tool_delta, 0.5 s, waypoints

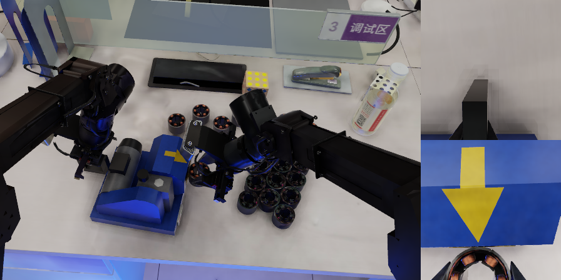R 7 634 369, -63 77 10, 18 2 98, 43. L -223 654 409, -30 95 5, 16 0 99, 14. Camera 715, 3 82 58, 100 -4 0

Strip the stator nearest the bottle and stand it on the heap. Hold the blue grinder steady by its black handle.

R466499475501498498485 L489499502501495501486
